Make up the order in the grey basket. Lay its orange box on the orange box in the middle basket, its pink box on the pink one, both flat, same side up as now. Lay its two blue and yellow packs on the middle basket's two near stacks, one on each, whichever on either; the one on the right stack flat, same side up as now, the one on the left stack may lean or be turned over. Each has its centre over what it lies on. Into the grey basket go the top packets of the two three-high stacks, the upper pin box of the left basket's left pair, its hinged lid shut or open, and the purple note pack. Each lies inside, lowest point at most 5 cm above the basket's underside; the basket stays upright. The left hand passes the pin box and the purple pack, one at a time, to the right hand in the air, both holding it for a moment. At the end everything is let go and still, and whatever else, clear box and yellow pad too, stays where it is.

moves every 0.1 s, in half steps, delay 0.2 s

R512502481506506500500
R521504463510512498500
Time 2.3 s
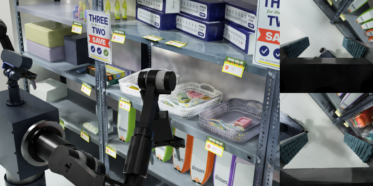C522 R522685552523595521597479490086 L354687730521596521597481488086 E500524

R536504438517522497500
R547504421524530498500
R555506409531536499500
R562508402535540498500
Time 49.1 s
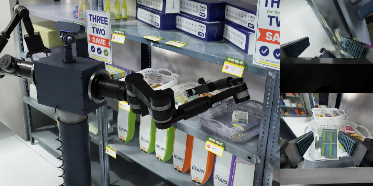C522 R559686722449551570578493562063 L346687847515596525597481514086 E500525

R488570507470488481490
R495556503478494483490
R497540502483498487490
R496528505488500488490
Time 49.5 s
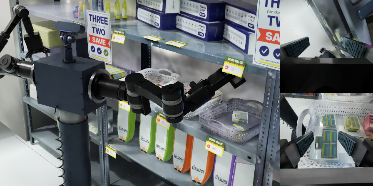C522 R556701724451571550570499571063 L346687847515596525597481514086 E500525

R498514504496500493514
R499504503500500500512
R500500500500500500510
hold
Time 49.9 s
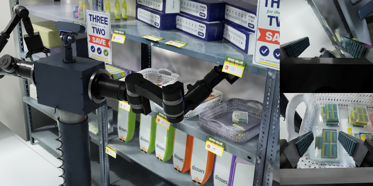C522 R555705725454576546570499571071 L346687847515596525597481514086 E500525

hold
hold
R501482502507500508500 L510490485499502498500
R503462501513500513500 L519478470499504494500
R490444511524500516500 L530464453499506491500
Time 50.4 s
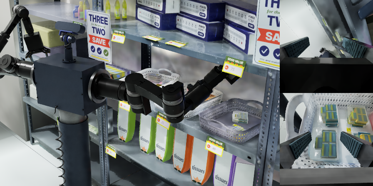C522 R555703725453574548570498571073 L347686846516596525597480514086 E500525

R476432522535500519500 L538454439498506489500
R438438510538498517500 L544446426497510488500
R403446494540496516500 L549440419497512488500
R400470481530494510500 L545446428497510488500
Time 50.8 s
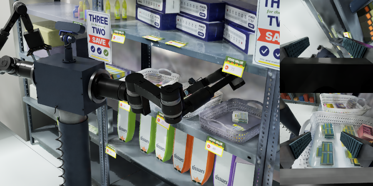C522 R550691728445558560570492571073 L353678835523595523596474510086 E500525

R408492476519494505500 L538454439498508489500
R432500481513496502500 L527466456500506493500
R457502487508498502500 L518476468500504496500
R480502494 L509488485
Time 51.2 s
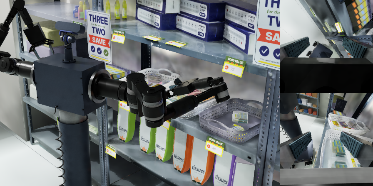C522 R528686724439541568566480572073 L363667820533592519594466504086 E500525

R494502499 L502498496
R498500501
hold
hold
